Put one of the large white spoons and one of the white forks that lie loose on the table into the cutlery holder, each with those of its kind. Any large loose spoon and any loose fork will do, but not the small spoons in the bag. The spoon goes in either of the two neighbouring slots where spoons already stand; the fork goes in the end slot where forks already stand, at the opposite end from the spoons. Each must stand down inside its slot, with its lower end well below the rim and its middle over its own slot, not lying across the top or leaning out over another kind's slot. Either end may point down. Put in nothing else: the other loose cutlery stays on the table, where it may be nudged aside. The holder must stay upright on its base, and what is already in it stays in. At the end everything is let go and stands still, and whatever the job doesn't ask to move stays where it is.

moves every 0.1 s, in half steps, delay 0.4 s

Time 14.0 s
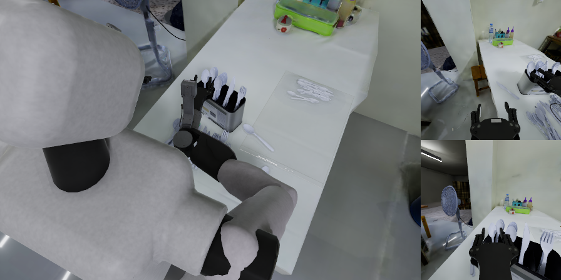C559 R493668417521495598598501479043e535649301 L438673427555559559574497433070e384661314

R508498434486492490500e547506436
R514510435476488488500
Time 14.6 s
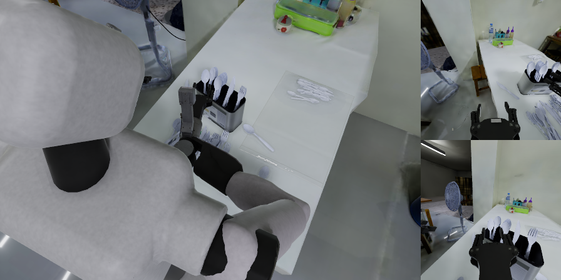C559 R492666405516501599599494484043e544650291 L438673427555559559574497433070e384661314

R519506452473484482500
R519504454475484482500
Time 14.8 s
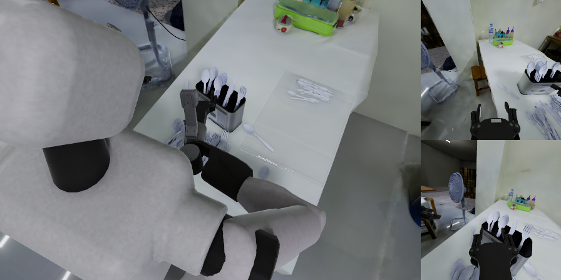C559 R494668399510511599599486491060e550647287 L438673427555559559574497433070e384661314

R522504458477484481500
R521506456475482482500
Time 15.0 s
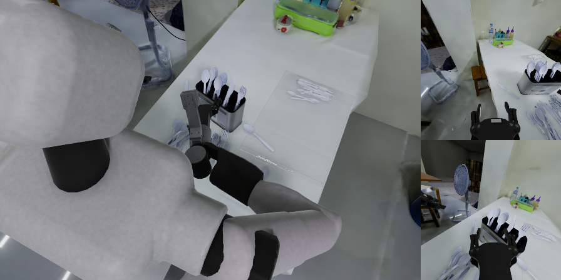C559 R495669394504520598598479500069e556643283 L438673427555559559574497433070e384661314

R519508456475482482500
R522506458477484481500
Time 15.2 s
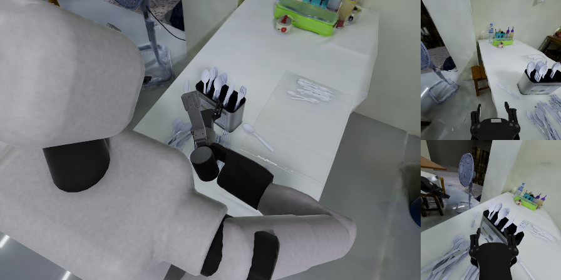C559 R496670389500530595596473509070e561639279 L438673427555559559574497433070e384661314

R522508458477484481500
R522508458475482480500
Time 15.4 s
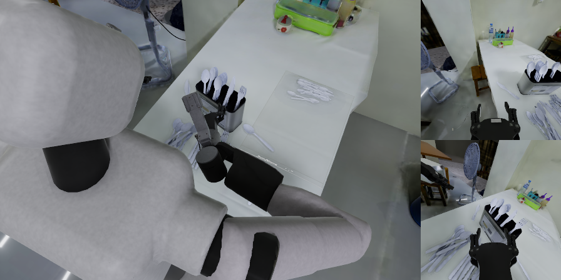C559 R498672385496539592593468518070e565635277 L438673427555559559574497433070e384661314

R522510458475482480500
R522510460477484481500
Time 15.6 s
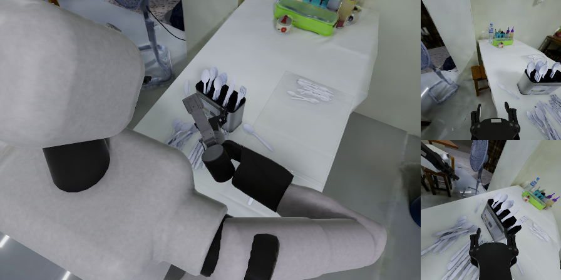C559 R499673380493548587590465527070e568630275 L438673427555559559574497433070e384661314

R522512460475484482500
R520512460475484482500
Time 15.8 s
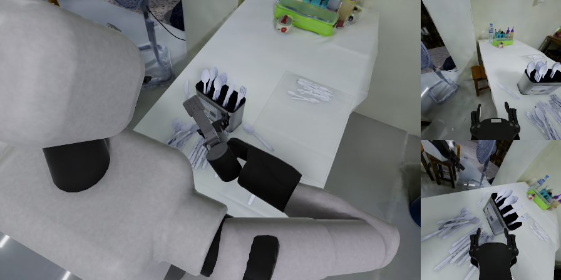C559 R501675375491557582585462537070e571626274 L438673427555559559574497433070e384661314

R520512462476484479500
R520514460475482480500
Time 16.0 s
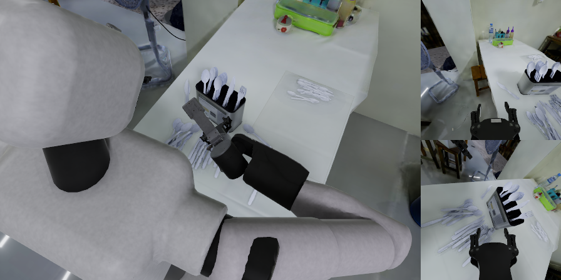C559 R503677371490566575579460546070e573622273 L438673427555559559574497433070e384661314

R518514463475482482500
R521514466477482481500
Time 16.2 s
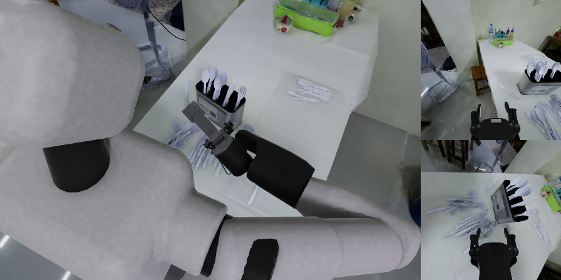C559 R504679366490573567574460555070e574619273 L438673427555559559574497433070e384661314

R519520467477482481500
R519520469476484479500
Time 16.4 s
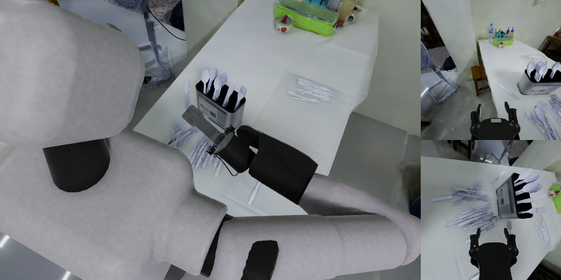C559 R506682361491581559567461563070e575616274 L438673427555559559574497433070e384661314

R512510484486490488500e500458536
R508510489488490490500e498454537
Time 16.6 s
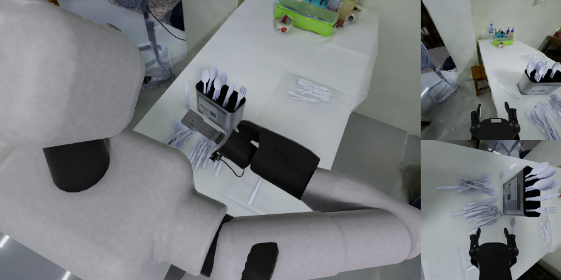C559 R508684357492586550560464571070e575613276 L438673427555559559574497433070e384661314

R516512485488490486500
R512514484488490488500
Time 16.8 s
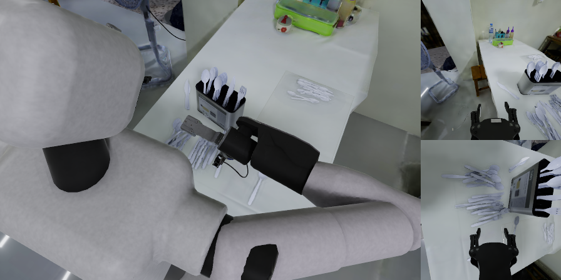C559 R509686352495591541553467578070e576609279 L438673427555559559574497433070e384661314

R507510491491494491500e493466530
R505510495493494493500e490462536
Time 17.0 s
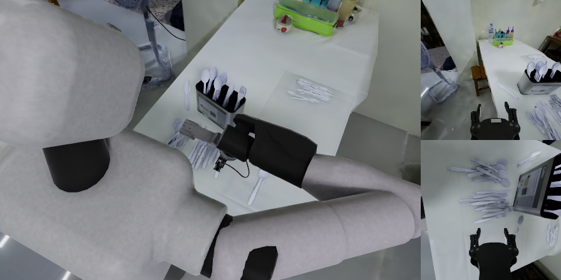C559 R510688350497593536549470582070e575606283 L438673427555559559574497433070e384661314

R506508501495494493500
R506510497493494493500
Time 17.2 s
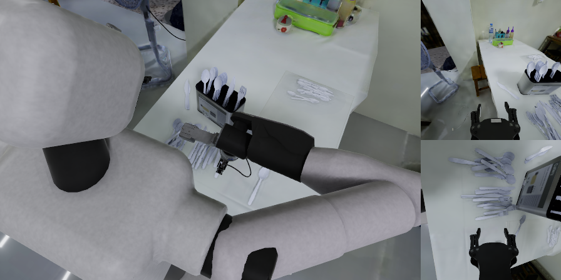C559 R511690348500595531545472585070e575603286 L438673427555559559574497433070e384661314

R501512496491494493500e484472537
R501512496491494491500e480466542
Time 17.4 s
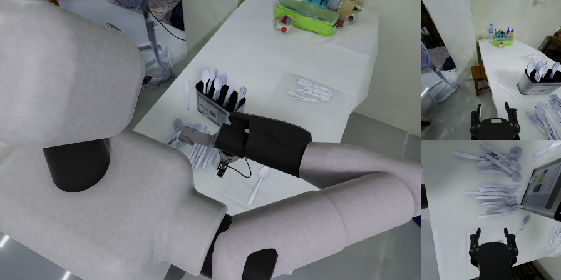C559 R511691347501596527542475587070e574600290 L438673427555559559574497433070e384661314

R506508501494494491500
R504504501497496494500
